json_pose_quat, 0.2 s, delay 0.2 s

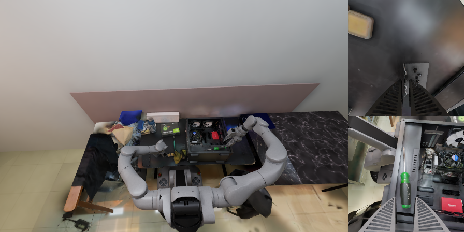R 456 -410 292, -3 35 -94, 100 8 0, 38. L 524 233 25, 27 25 -93, -66 75 1, 15. Camera -103 38 1414, 62 0 -78, -3 -100 -2
{"right": {"position": [0.456, -0.410, 0.292], "rotation": [0.133, -0.667, -0.723, -0.122], "gripper": 0.038}, "left": {"position": [0.524, 0.233, 0.025], "rotation": [0.174, -0.348, 0.919, 0.069], "gripper": 0.015}}

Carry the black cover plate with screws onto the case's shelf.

{"right": {"position": [0.456, -0.411, 0.292], "rotation": [0.133, -0.667, -0.723, -0.121], "gripper": 0.040}, "left": {"position": [0.526, 0.233, 0.021], "rotation": [0.177, -0.345, 0.919, 0.069]}}
